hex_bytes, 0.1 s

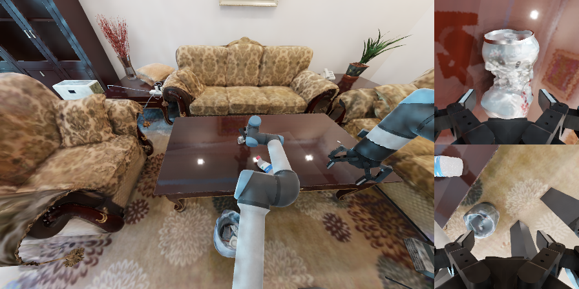R 479 420 250, -14 98 -13, 68 0 -73, 85. L 267 742 790, 7 91 41, -35 -36 86, 85. Camera 1285, 1 72 69, 100 -1 0

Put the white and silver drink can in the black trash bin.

8008008008008008000168027FD80D800800800004
